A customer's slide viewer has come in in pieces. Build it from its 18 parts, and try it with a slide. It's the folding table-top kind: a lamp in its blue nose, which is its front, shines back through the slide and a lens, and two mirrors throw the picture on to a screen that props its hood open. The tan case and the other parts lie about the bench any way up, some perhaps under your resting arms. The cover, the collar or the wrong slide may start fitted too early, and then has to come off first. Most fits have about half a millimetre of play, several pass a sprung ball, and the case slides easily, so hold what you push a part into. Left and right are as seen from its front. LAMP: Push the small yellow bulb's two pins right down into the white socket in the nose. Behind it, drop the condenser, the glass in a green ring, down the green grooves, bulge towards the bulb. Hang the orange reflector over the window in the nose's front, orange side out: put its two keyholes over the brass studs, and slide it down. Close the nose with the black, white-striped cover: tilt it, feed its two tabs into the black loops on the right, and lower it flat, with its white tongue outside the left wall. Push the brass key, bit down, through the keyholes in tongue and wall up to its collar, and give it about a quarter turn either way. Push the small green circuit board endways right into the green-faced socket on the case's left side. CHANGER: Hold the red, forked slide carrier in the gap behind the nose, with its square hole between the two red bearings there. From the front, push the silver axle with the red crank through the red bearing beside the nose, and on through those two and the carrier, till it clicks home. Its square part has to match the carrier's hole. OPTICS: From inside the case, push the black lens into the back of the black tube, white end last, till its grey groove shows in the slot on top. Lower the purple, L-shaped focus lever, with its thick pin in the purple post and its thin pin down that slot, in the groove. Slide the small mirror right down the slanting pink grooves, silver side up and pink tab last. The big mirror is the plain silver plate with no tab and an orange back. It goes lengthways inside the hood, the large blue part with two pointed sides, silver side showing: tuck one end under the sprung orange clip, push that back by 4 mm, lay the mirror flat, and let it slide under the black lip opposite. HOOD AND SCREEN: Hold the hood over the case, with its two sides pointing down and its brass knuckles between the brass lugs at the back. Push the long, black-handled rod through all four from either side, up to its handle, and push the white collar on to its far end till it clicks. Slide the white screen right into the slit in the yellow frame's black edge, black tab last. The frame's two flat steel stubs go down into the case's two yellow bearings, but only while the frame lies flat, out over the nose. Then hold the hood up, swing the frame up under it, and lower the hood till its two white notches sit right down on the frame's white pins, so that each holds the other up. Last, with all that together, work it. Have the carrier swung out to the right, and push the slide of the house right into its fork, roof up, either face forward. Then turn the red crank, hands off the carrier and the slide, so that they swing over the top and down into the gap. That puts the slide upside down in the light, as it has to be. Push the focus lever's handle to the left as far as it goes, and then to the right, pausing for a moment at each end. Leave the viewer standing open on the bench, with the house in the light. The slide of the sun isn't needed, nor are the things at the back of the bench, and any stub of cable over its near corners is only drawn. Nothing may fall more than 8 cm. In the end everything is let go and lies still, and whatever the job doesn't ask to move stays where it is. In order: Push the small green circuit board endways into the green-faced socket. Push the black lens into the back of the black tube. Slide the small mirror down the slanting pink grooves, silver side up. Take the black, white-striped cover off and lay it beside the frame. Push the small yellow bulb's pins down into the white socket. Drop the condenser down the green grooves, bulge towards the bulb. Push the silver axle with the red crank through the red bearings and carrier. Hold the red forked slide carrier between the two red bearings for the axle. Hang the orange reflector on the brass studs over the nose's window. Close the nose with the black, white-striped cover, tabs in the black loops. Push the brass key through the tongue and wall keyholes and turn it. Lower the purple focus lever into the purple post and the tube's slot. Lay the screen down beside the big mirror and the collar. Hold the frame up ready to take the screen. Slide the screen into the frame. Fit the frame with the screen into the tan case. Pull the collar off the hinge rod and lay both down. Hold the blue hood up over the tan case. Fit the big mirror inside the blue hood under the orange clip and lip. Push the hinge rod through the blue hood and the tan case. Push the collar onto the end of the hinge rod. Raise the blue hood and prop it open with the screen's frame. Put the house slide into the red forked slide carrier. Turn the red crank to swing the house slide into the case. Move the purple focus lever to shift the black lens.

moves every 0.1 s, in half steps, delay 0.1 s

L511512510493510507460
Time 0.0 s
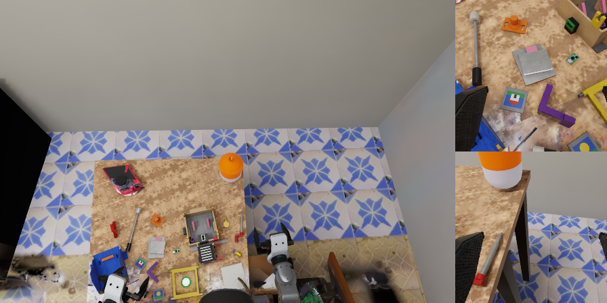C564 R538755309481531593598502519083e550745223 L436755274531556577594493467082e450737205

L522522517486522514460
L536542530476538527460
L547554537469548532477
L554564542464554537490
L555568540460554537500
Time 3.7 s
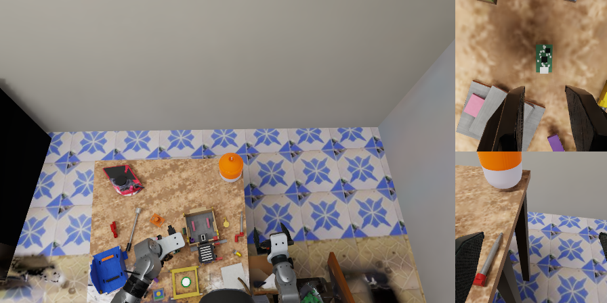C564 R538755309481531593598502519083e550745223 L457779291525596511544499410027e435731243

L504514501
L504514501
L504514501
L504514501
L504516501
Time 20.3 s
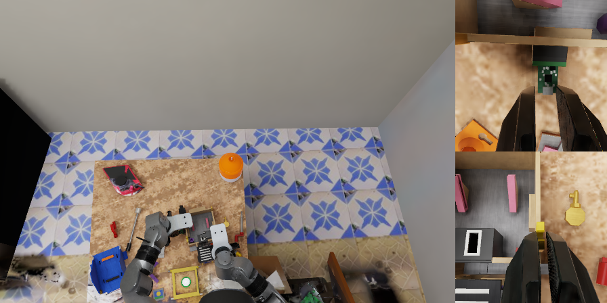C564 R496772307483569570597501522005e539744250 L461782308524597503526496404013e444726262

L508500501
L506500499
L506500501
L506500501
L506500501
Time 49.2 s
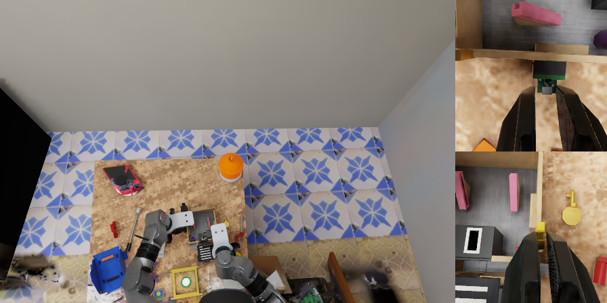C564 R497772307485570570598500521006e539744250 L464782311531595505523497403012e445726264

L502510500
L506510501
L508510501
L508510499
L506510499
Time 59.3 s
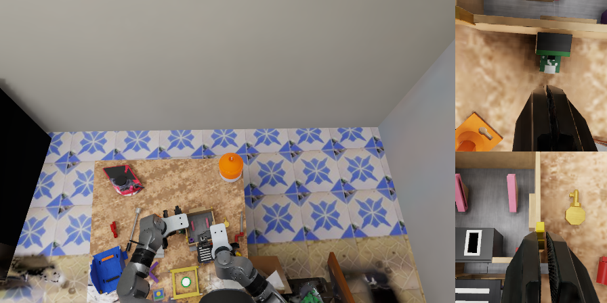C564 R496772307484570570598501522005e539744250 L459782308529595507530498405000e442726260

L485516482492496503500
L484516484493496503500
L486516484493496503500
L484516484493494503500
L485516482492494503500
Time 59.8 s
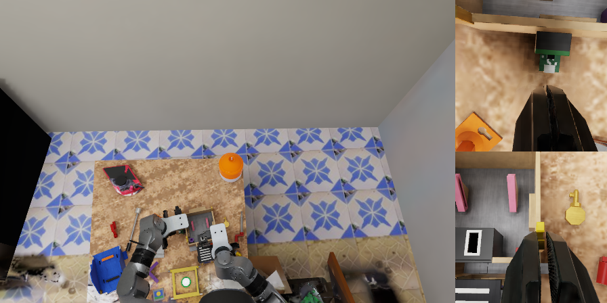C564 R496772307484570570598501522005e539744250 L459782308529595507530498405000e442727260

L485516482492494503500
L485516482492494503500
L484516484493494503500
L484516484493494503500
L488512486493496503500
L490510488493496503500
L488510488495496503500
L489510490495496503500
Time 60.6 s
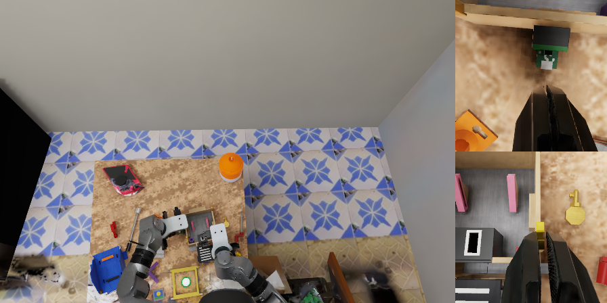C564 R496772307484570570598501522005e539744250 L459783307529596506531497405000e442727260

L491508491
L490508488495498503500
L491508491
L491508491
L489508490
L489508490
L495508493
L499508496498498502500
L499506496
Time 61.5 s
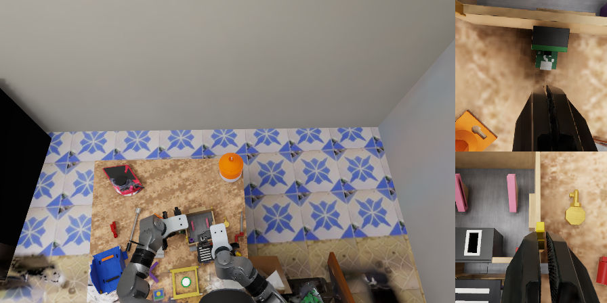C564 R496772307484570570598501522005e539744250 L459783307529596506531497405000e442727260

L499506496500498502500
L501506496
L503506496
L503508494
L503508494
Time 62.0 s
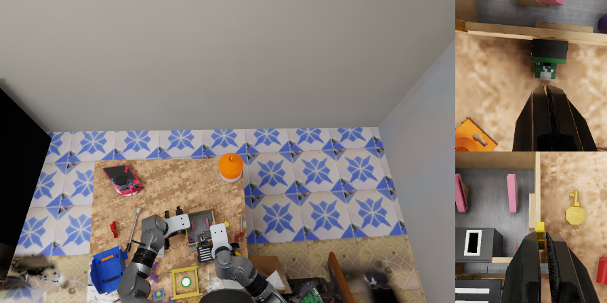C564 R496772307484570570598501522005e539744250 L461783308529595507531497405000e442727260

L503508494
L505506495
L508506497
L508506497
L511506496
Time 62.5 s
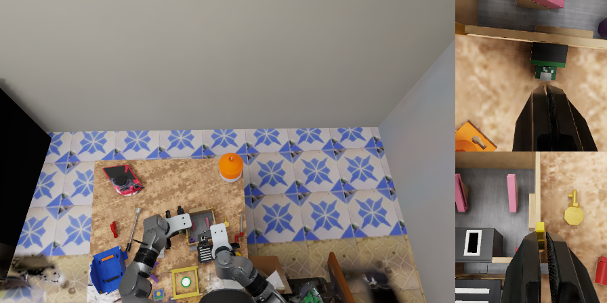C564 R496772307484570570598500522005e539744250 L462783308528596507532497405000e443727261

L513506496
L513506496
L513506494
L511506494
L511506494
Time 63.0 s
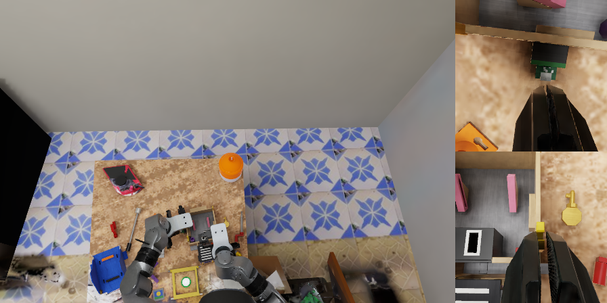C564 R497772307485570570598500521005e539744250 L462783309527596507533498406000e443727261

L511506494
L511506494
L511506494
L509506495
L509506495
L493498493
L477490493500502498500
L473474492
L469460491
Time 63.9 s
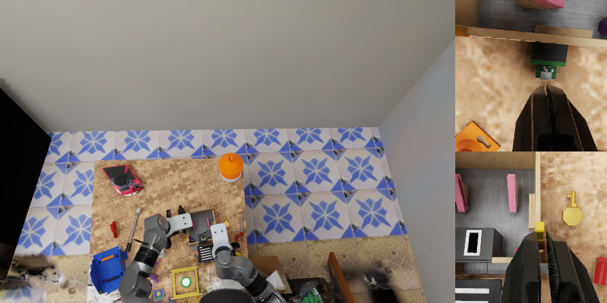C564 R496772307484570570598500522005e539744250 L461782309527596507530499405000e442727260

L470446482503506496500
L475434474507514495500
L476432460522534489500
L479436448533550483500
L474442440545558482537
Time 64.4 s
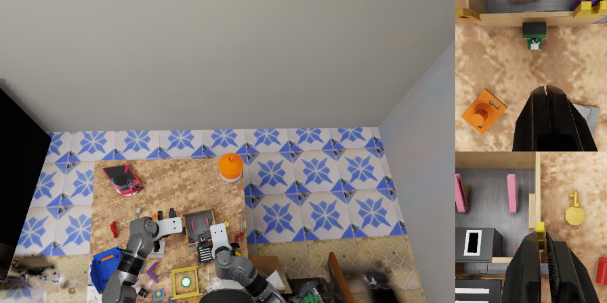C564 R496772307484570570597500522005e539744250 L456770303533594510517504402000e434721253

L478442442555560482537
L477448438564554493527
L475450438569550500508e474416403
L471454435570542520500e486406401
L469458437568536534500
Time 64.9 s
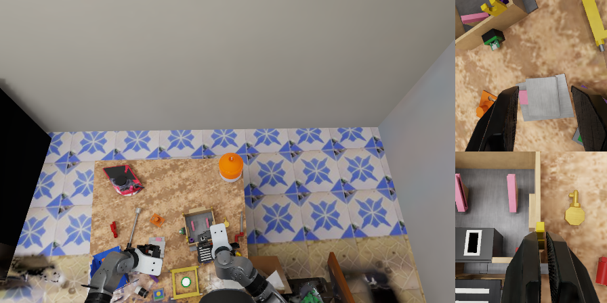C564 R496772307484570570597500522005e539744250 L449764285545585528481539410036e425711229

L468464445559528555500
L456466457550520572500
L451486448526512585500
L450504440507506588500
L454518439489500587500
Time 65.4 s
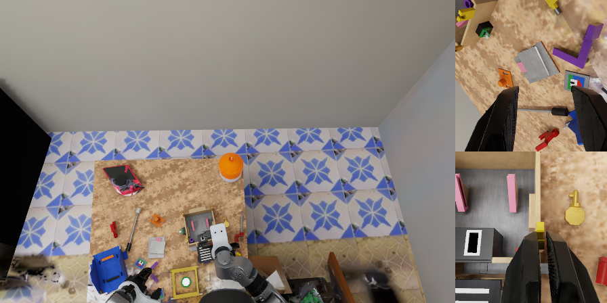C564 R496772307484570570598500522005e539744250 L443759271516585550448550431036e431707205

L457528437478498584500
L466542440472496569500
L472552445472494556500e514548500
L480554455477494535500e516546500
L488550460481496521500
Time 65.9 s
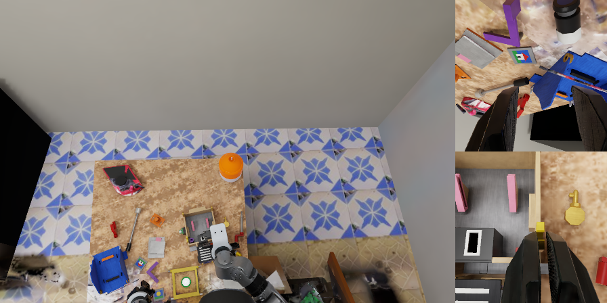C564 R496772307484570570598500522005e539744250 L437765263471586541432512428036e435713200

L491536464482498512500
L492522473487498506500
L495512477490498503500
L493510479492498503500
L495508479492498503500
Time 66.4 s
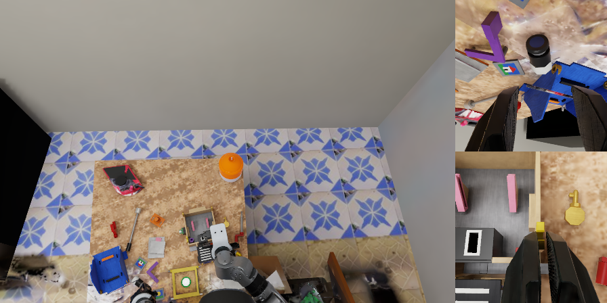C564 R496772307484570570598500522005e539744250 L436769261466586537432504427036e437718201

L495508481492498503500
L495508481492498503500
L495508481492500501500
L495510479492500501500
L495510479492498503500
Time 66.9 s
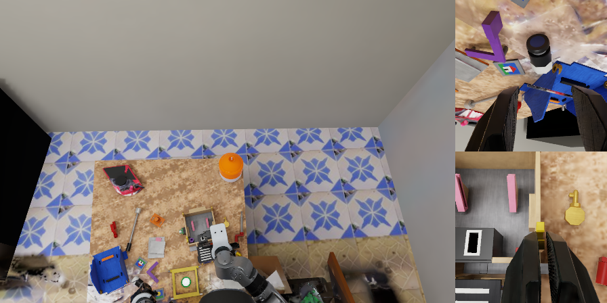C564 R496772307484570570598500522005e539744250 L436769261465586537432504427036e437718201

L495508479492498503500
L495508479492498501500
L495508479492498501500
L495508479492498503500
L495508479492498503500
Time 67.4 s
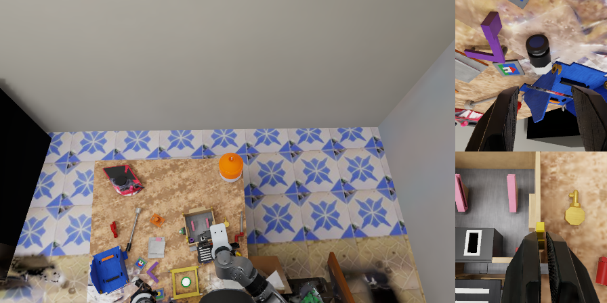C564 R496772307484570570598500522005e539744250 L436769261466586537432504427036e437718201

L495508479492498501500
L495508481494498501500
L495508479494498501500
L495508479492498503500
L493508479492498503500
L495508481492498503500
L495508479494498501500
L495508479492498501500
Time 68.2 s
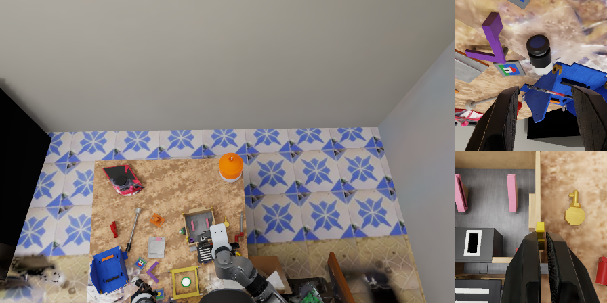C564 R496772307484570570598500522005e539744250 L436770261466586537432504427036e437718201

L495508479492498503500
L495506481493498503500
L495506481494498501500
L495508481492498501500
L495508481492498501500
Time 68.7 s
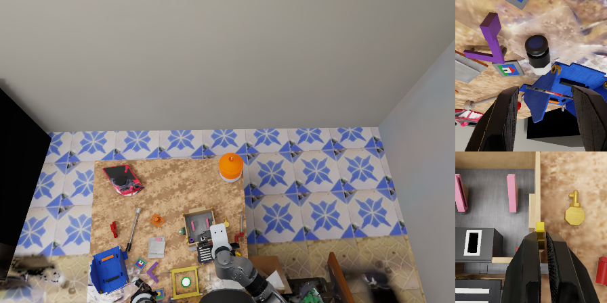C564 R496772307484570570598500522005e539744250 L436770261465586537432504427036e437718201

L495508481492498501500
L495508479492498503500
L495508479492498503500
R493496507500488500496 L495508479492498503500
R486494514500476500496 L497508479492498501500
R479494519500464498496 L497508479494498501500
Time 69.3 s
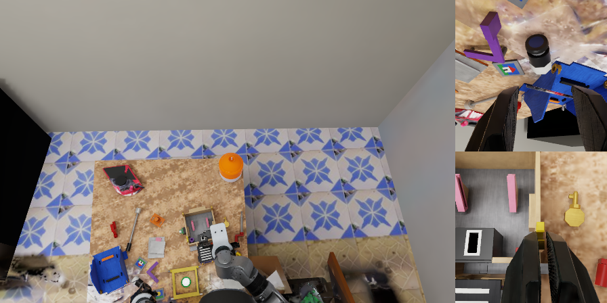C564 R496772308482570570597500525005e539743252 L436770261465586537432504427036e437718201

R473496518500460500496 L497508481494498501500
R469496516500458502496 L497508481492498501500
R467498515500458502496 L497508479492498501500
R465498515500458502496 L497508479492498501500
R467498515500460500496 L497508479492498501500
